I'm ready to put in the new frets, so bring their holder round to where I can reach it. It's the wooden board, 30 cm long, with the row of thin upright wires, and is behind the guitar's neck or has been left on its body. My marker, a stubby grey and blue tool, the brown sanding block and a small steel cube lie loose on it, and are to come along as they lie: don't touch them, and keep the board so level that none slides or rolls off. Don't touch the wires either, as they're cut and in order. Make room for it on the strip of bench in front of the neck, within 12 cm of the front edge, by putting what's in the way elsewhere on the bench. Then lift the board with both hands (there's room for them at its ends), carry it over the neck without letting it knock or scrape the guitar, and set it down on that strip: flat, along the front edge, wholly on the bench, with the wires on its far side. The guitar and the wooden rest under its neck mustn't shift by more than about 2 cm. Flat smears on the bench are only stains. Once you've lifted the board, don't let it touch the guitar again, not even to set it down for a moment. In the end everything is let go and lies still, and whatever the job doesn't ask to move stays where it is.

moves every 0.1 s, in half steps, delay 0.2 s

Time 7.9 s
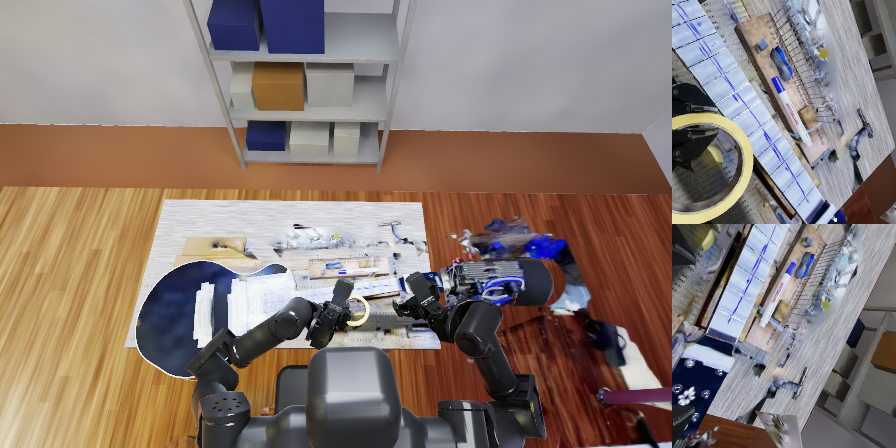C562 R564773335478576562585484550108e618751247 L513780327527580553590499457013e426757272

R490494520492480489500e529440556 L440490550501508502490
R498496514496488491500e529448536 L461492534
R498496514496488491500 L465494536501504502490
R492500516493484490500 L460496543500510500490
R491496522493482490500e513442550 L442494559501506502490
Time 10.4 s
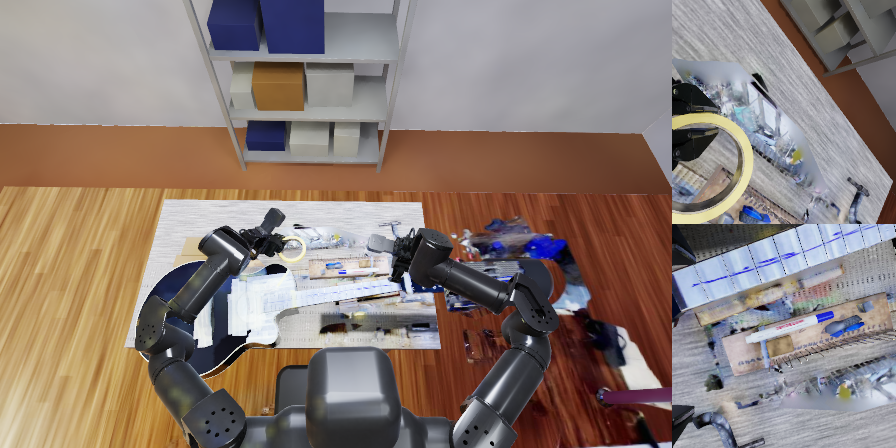C562 R554777359484598514521490597108e614703293 L463782383542579544571500430013e407724286

R496516535492480489500 L477560530
R498516531492482489500 L484562522497502500490
R500528533493486490500 L488568511
R500538533494488492500 L492566509
R502540526494490492500 L495562504
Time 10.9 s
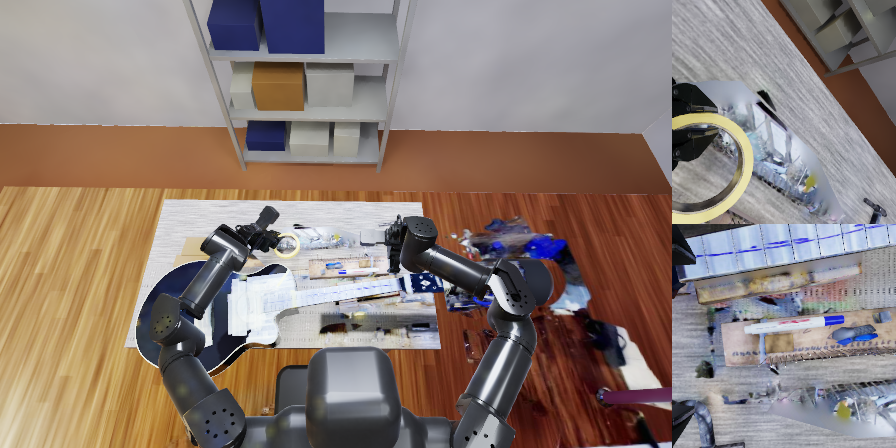C562 R553781367492600504503496600108e604700300 L457794392544579543569500428013e412727290

R501526512496494495500 L497536500
R502524506 L499528496
R504528505 L502526499
R502532506499498498500 L502530496
R501526504 L502524496
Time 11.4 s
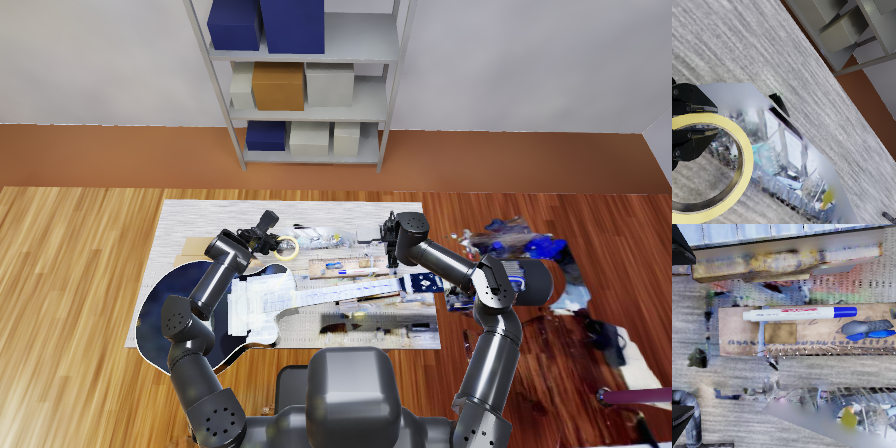C562 R553788372495600501497499600108e597703303 L456804393544579543570500428013e417730291

R501522502 L502520496
R501518502 L503516498
R501516502499498498500 L503516498
R500514503 L503514498
R501516502 L502516496
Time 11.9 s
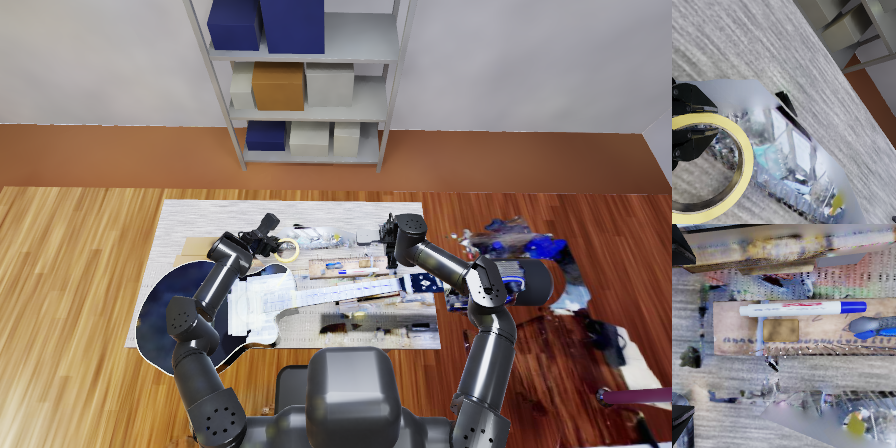C562 R553793373496600501496499600108e595706304 L455809393544579543570500428013e419732292

R501514502 L502514496
R500510500 L502510496
R500504500 L503506498
L503504498
L503504498
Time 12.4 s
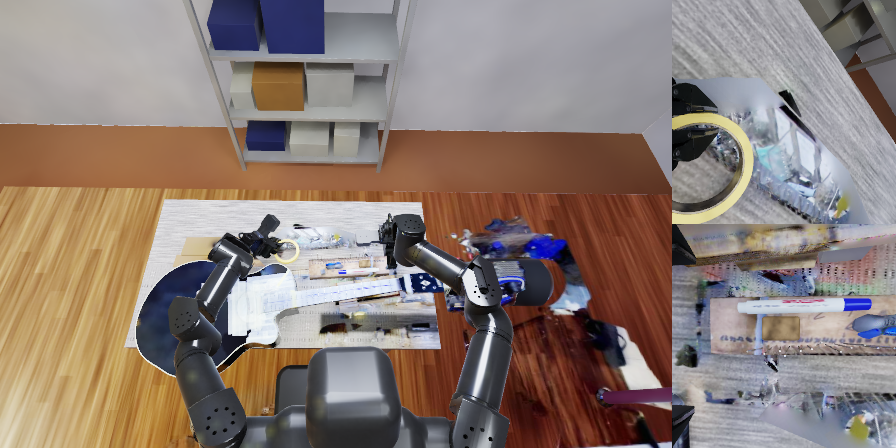C562 R553795373496600500495500600108e594707304 L455811393544579542570500428013e420732292

L503504498
L503504498
hold
hold
hold
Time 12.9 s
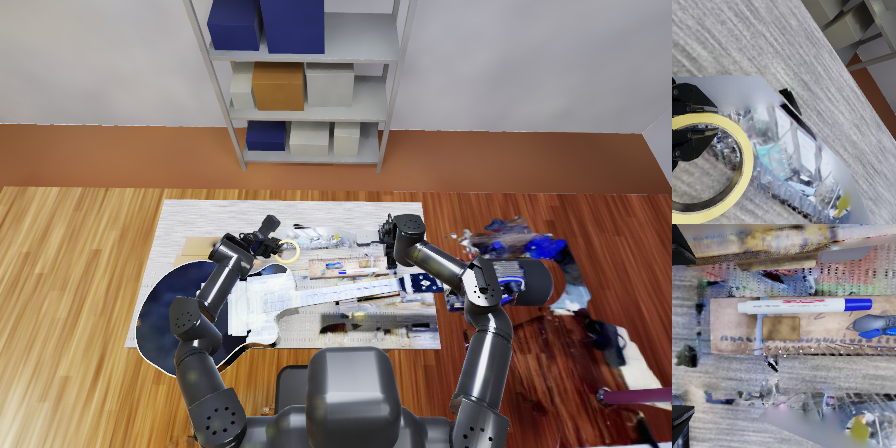C562 R553795373496600500495500600108e594707304 L456811393544579542569500428013e421733292

hold
L500500500500500500525
L500500500500500500525
L500500500500500500520
L500500500500500500506
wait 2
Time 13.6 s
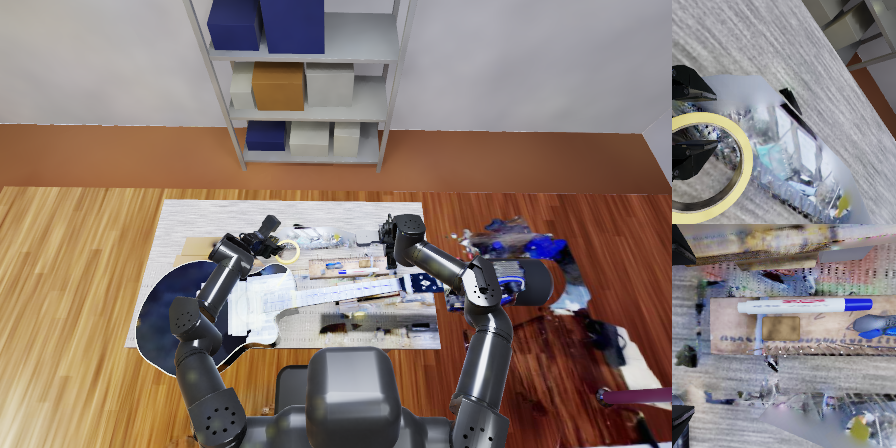C562 R553795373496600500495500600108e594707304 L456811393544579542569500428035e420733292

hold
L499490498
L498480497
L499458496501502502513
L501442494501504502513
L511432492501512504523
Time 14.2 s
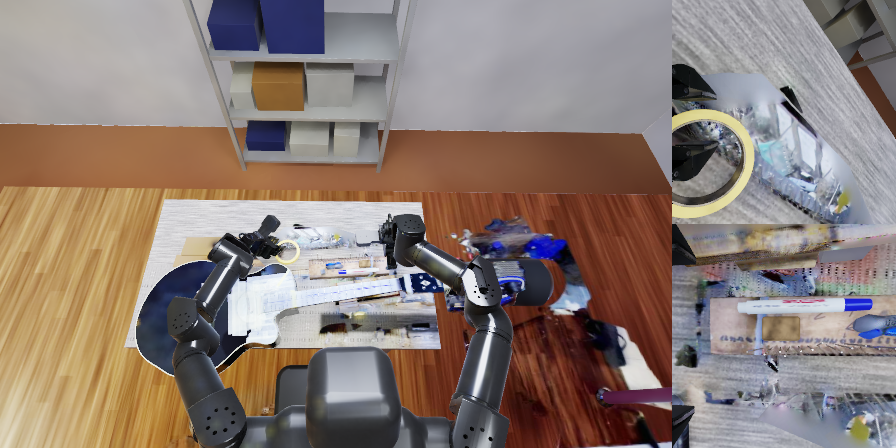C562 R553795373496600500495500600108e594707304 L456809392544580541569499428038e419732292

L518434484499518508517
L530440480497526510524
L533450478495532514517
L534458475496534515521
L537462472496534515514
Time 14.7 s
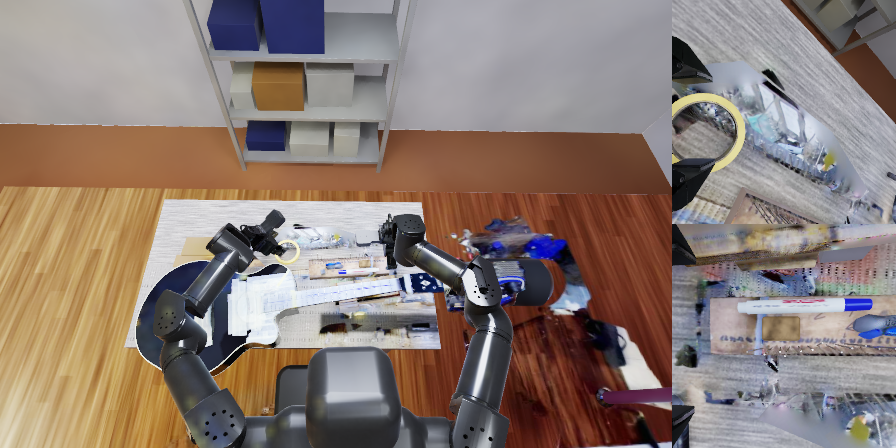C562 R553795373496600500495500600108e594707304 L460796387544584532557501418070e413725292

L538472467495532514520
L541476464495532514514
L543484460495534514517
L543486460495534514510
L537498462497528512506
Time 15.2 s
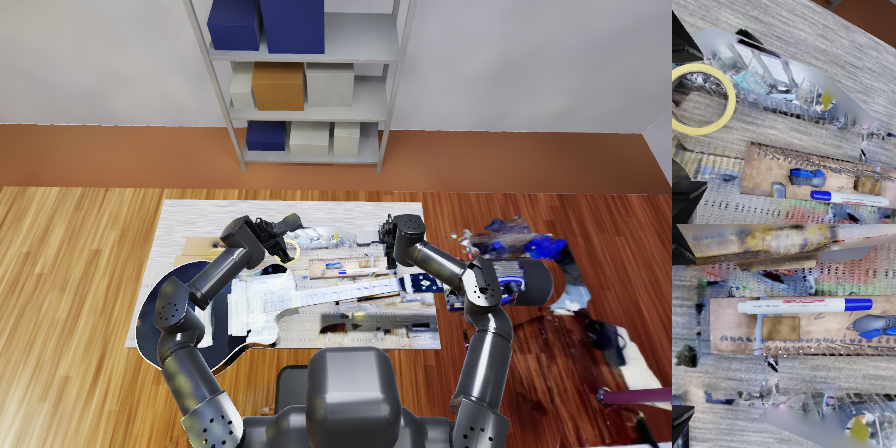C562 R553795373496600500495500600108e594707304 L469789378540591514530502405099e414718295

L532506469497522510500
L522510476498514507500e510508503
L516510485500508503500e506512501
L514516485498506501500
L510516487
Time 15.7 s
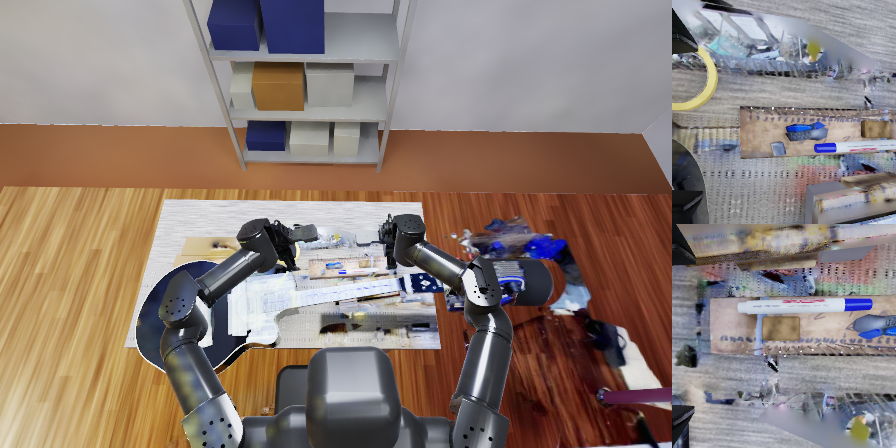C562 R553795373496600500495500600108e594707304 L476790370533594504510501401107e417716297

L510514490
L507512492500502500500
L507510492
L507510492500504500500
L507510492
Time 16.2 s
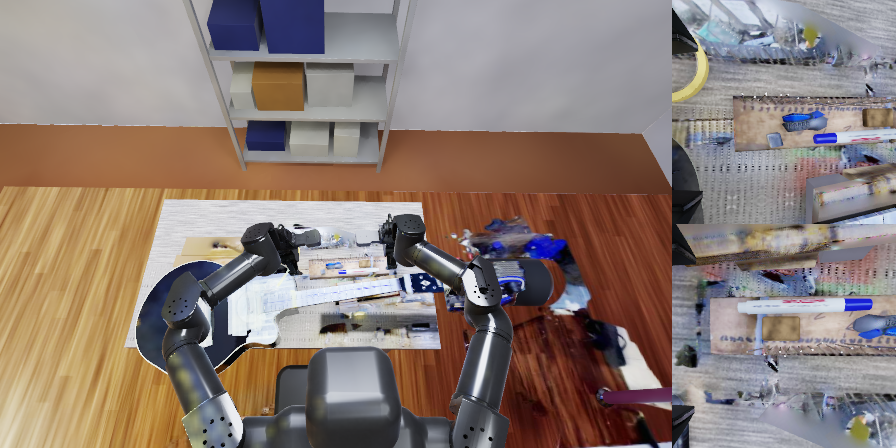C562 R553795373496600500495500600108e594707304 L478794368533594503508500400107e418718297

L505508494
L502504496
hold
hold
hold
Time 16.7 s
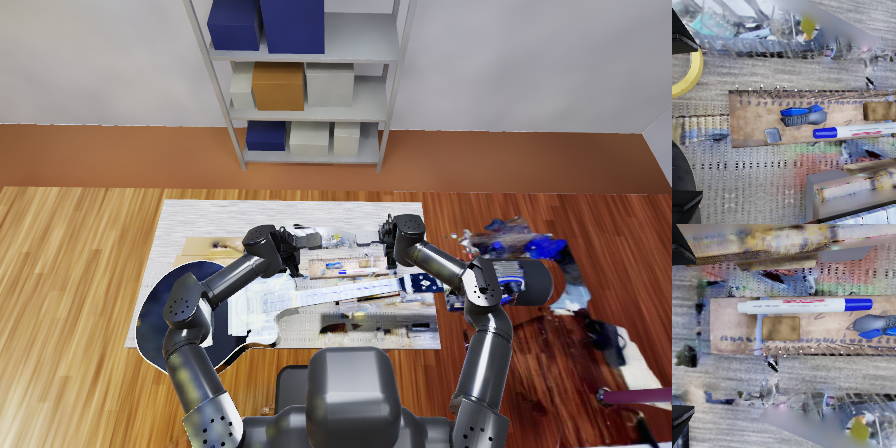C562 R553795373496600500495500600108e594707304 L479795366533594502506500400107e418719297

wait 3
L503508500500500503492
L506514501500500503492
L514528502500500500489
L515538504500500500493
L518546501498500501495
L518546501
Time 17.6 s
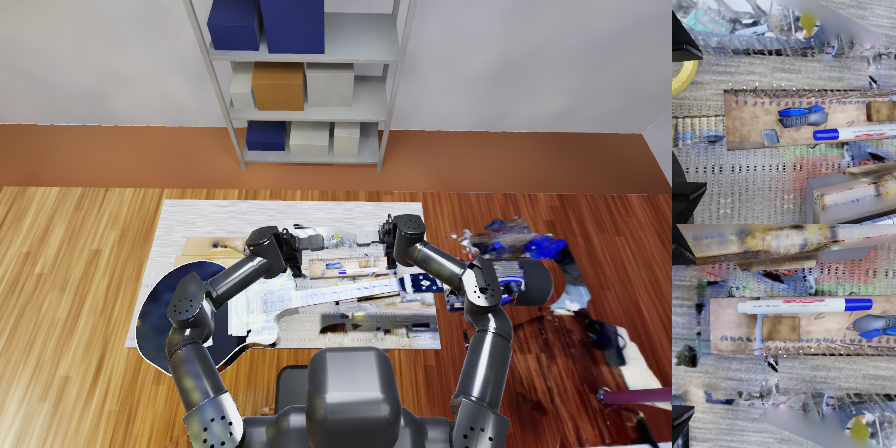C562 R553795373496600500495500600108e593707304 L481799367532595502506500400097e420721298

L516544501
L513538500
L507524500
L507520500
L507520502
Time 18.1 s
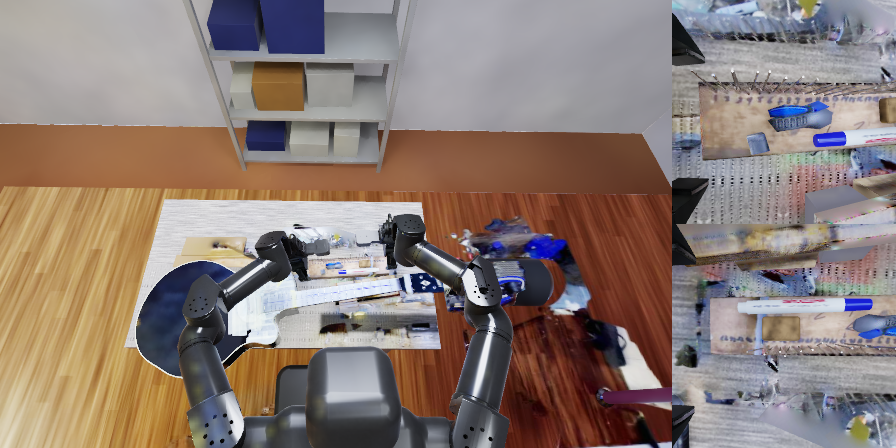C562 R553795373496600500495500600108e593707304 L485809367532595502506500400094e426726299

L507518500
L503512500
L504508502
L504504502500500500460
L501502502500500500460
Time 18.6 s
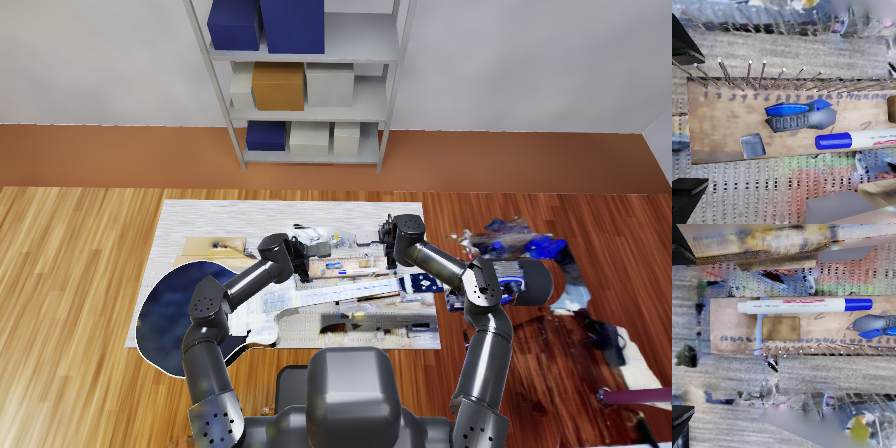C562 R553795373496600500495500600108e593707304 L486813367532595502506500400094e428727299

L501500502500500500460
L500500500500500500460
L500500500500500500460
L500500500500500500460
L500500503
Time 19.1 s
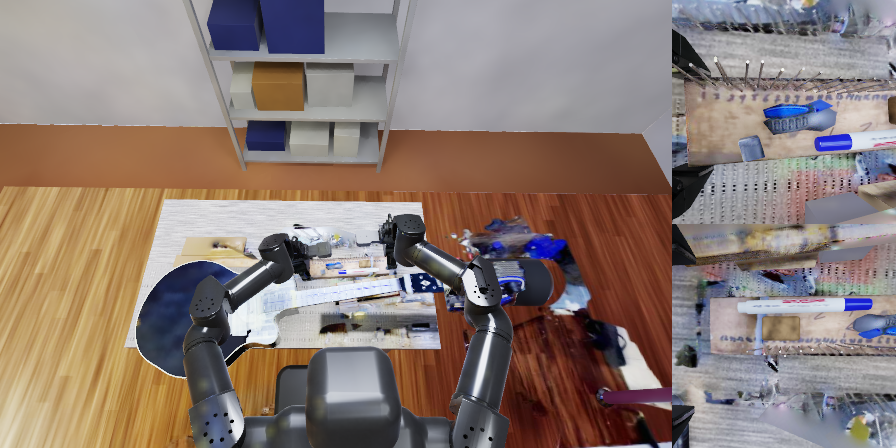C562 R553795373496600500495500600108e593707304 L486814367532595502506500400074e428728299

L501500504
L500500510
L499500516
L499500516
L500500500500500500490
L500500500
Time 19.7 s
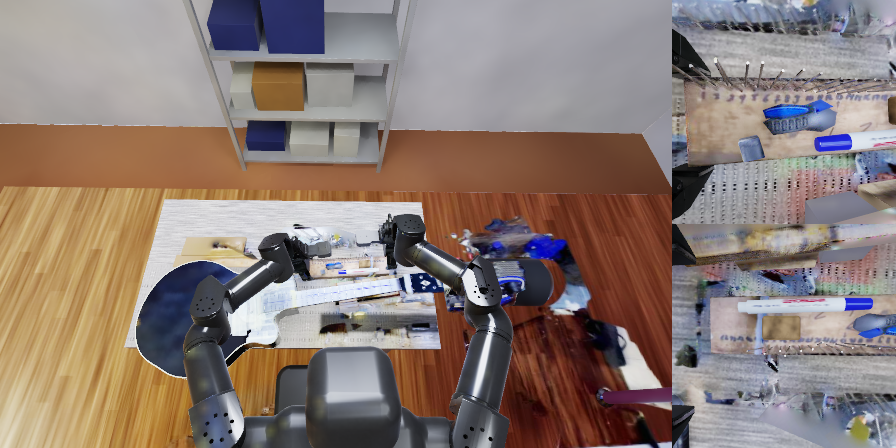C562 R553795373496600500495500600108e593707304 L486814367532595500506498400074e429728299

hold
hold
hold
hold
L501498502
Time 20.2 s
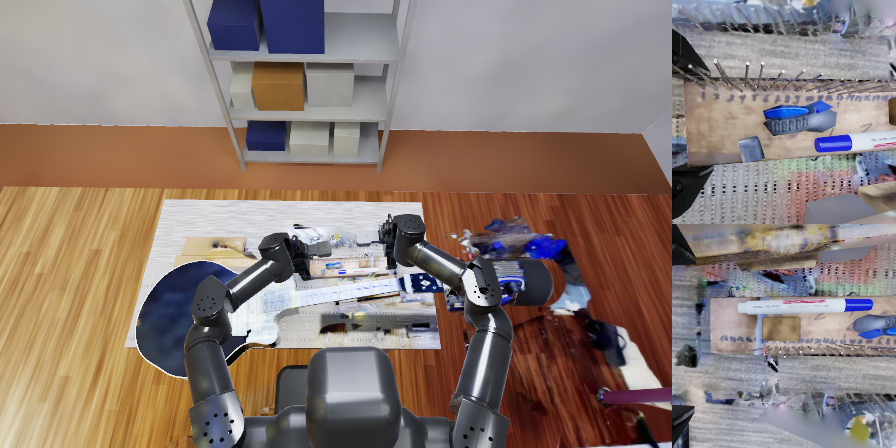C562 R553795373496600500495500600108e593707304 L486814367532595501506499400074e429728299

L501496502
L500494503
L499494506
L500494510
L499494516
L499496516
L499496516
L498494511
L497494510
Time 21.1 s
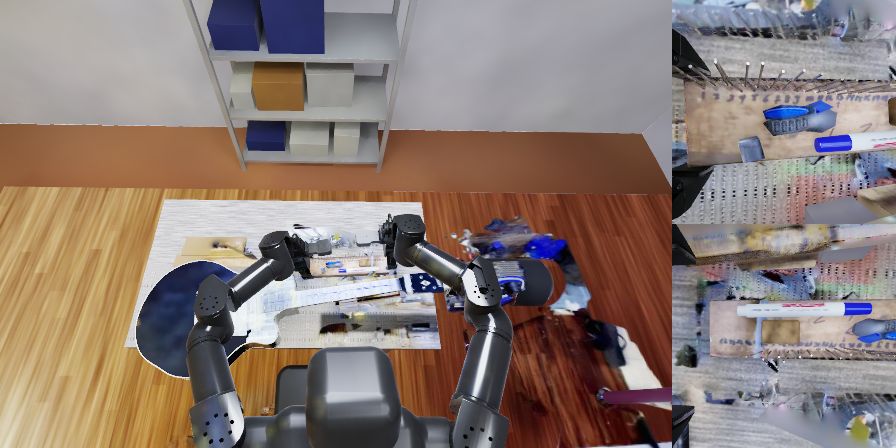C562 R553795373496600500495500600108e593707304 L486814368532595500506498400074e431727300

L498494507
L498494507
L498494507
L498494507
L498496507
L498498504
hold
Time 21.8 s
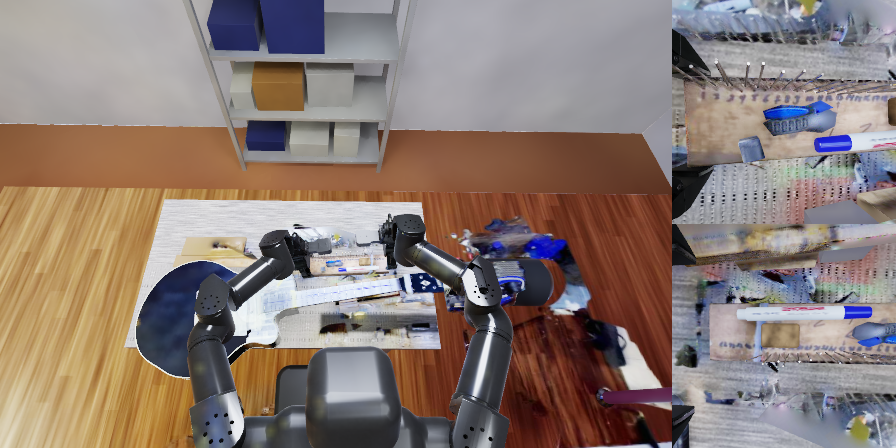C562 R553795373496600500495500600108e593708304 L486813369532595500506498400074e432727300

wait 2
R499508498500500500483
R499516498500500500483
R498534497497498500479
R498546497497498500489
R499552496500500500494
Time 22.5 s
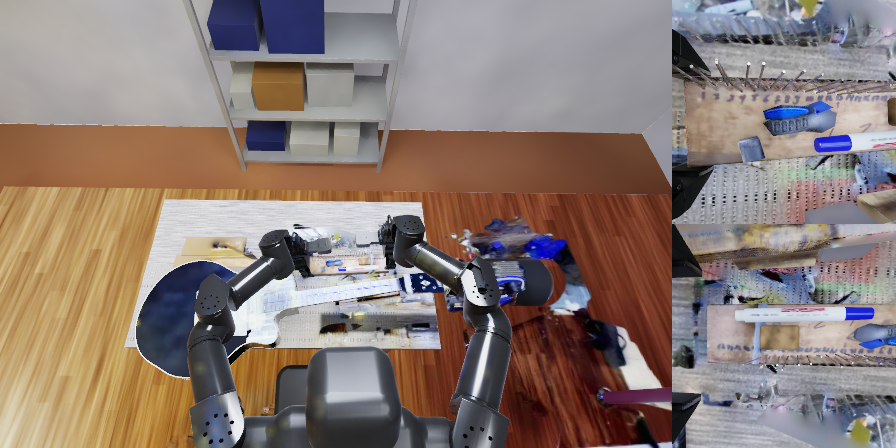C562 R553798373496600500495500600092e593709304 L486813370532595501506499400074e432727300

R500546497
R500530497
R499524498
R500524500
R500524497
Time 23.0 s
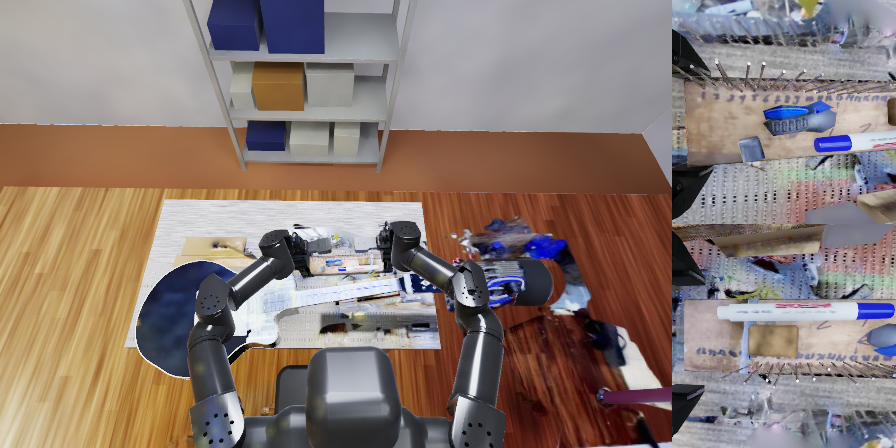C562 R553808373496600500494500600084e589714304 L486813370532595501506499400074e432727300

R502520499
R500516500
R500514500
R500514500
R502514499
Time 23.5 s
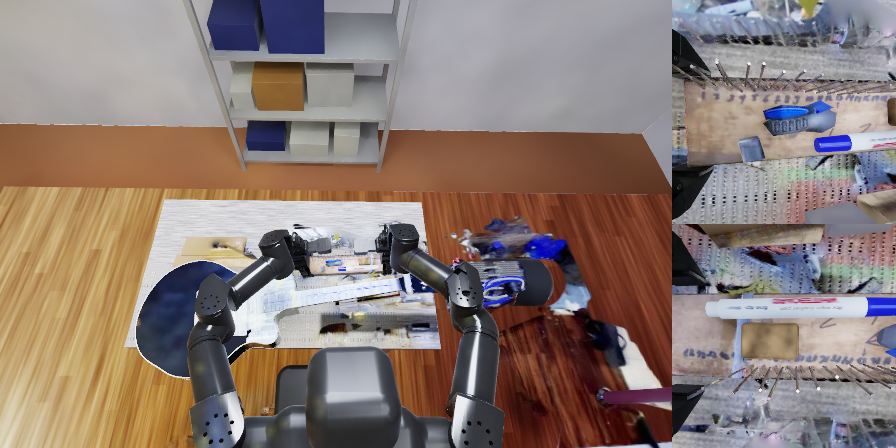C562 R553812373496600500494500600084e587717304 L486813370532595501506499400074e432727300

R500514497
R500508500499500498460
R500504500499500498460
R500500500500500500460
R502500499500500500460
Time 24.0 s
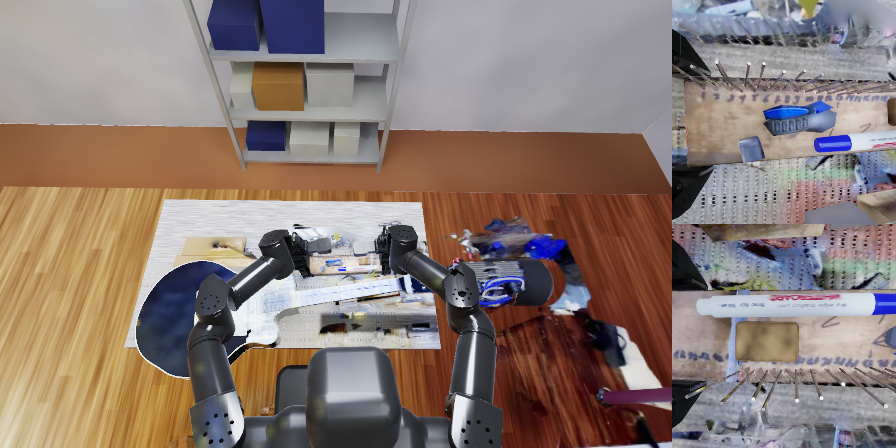C562 R552815373497600500494500600073e586719304 L486813370532595501506499400074e432727300

R502500499500500500460
R502500499498500501460
hold
hold
hold
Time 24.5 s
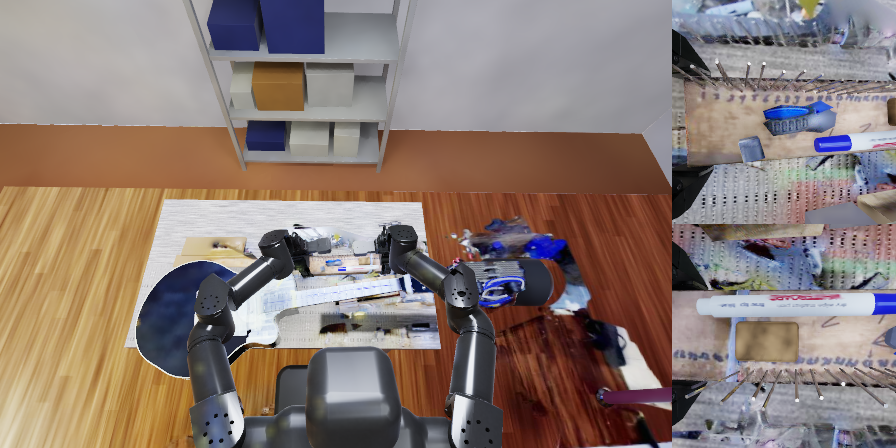C562 R552815373496600500494500600072e586719304 L486813370532595501506499400074e432727300

hold
R502492499 L502494499
R500486500 L500490500
R498466501 L500470503
R498448501 L500452503
R498426504 L499430506
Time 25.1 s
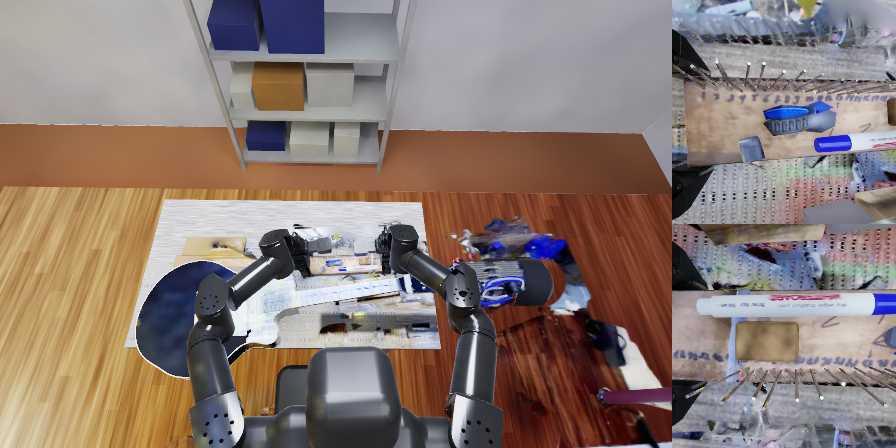C562 R553813372496600499494501600072e587717304 L486812369532595500506498400074e431726300

R498412504 L498416504
R498404501 L498406501
R499402496 L500404497
R500414487 L503416488
R503426480 L504428482
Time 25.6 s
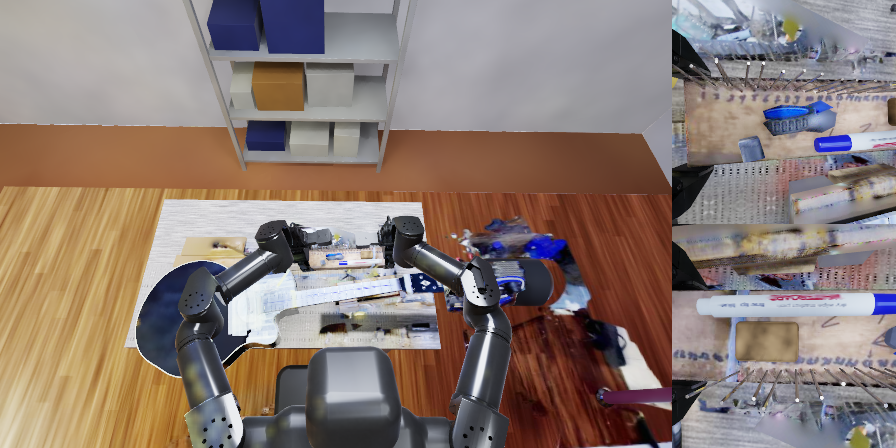C562 R553795371496600498494501600072e594708304 L486793368532595500506498400074e425719301

R503446468 L506450471
R506460461e541486482 L508464467
R507478450503502500490e543498477 L509482456500502500490
R505492444 L509494448
R506498435 L510500437e478520481
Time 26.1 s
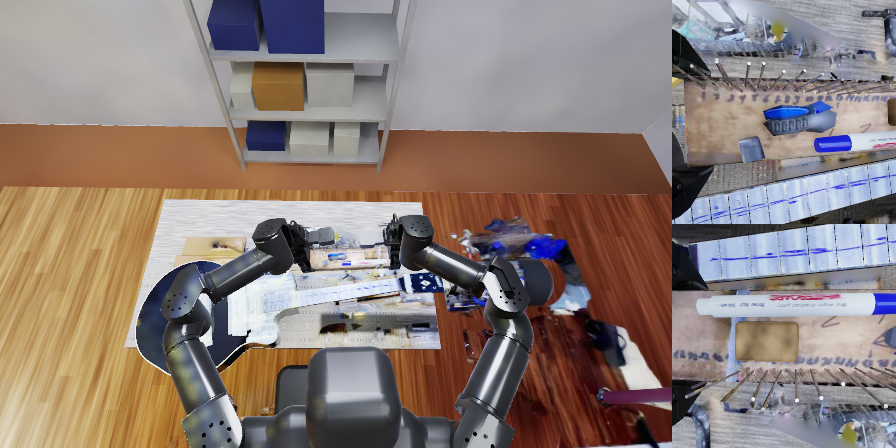C562 R555781364497600499495501600072e604700300 L489779361532595500505498400074e419713300

R508498431 L512502433e478524481
R505498454 L509504456
R503496455500500500490 L507502457499502498490
R505496441 L509502443
R505496441 L511502444
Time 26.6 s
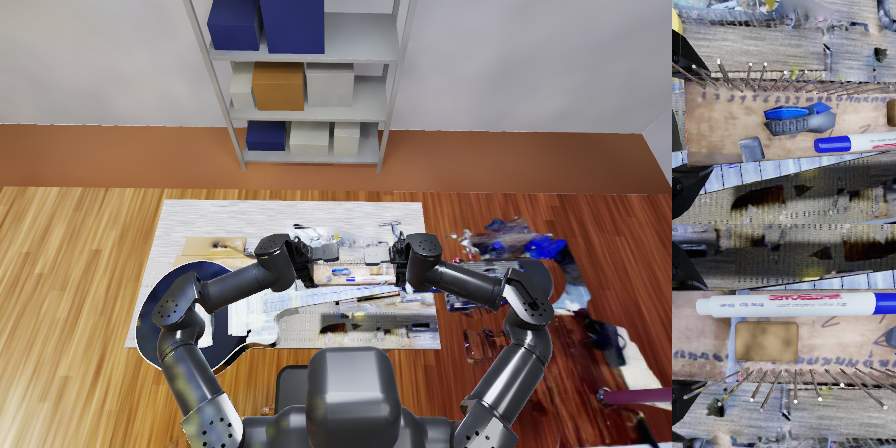C562 R558781349497600499497500600072e614699294 L492779348532595500504498400074e415716296

R507496440 L512502443
R508498434501500502490 L512502436500502500490
R507498440 L509502443
R507498440 L512502443
R509498433501500502490 L515502436
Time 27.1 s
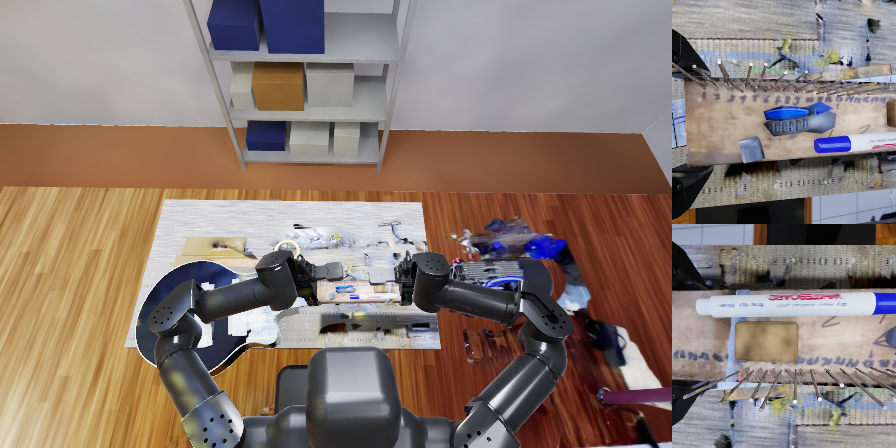C562 R562781334497600500498500600072e622700287 L495779333532595499503498400074e412719293

R504500452 L509502456
R503498458 L508502461500502500490e500508497
R504498449500500500490 L511502452e502512496
R505500446 L511504449
R507504452 L512506456
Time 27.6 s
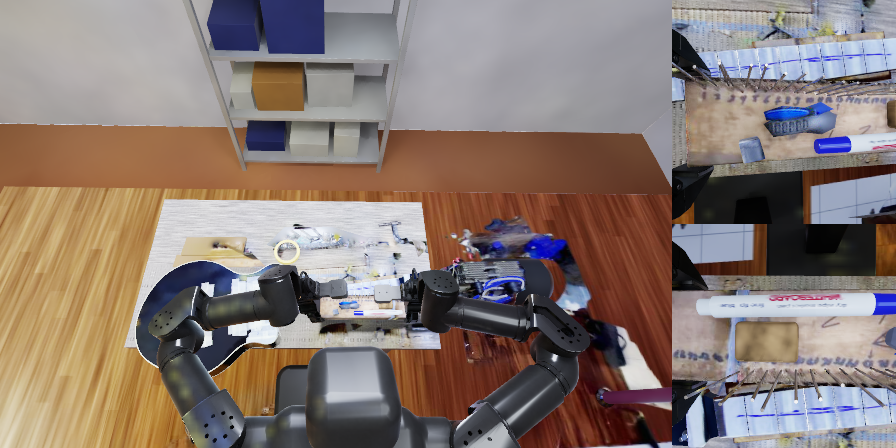C562 R564781320497600500499500600072e627701280 L497779321532595499502498400074e412723292

R504516459 L511518462499502498490
R503528468 L508528471
R501546474500500500490 L506546475
R499556478 L506558481
R498566487 L504568485
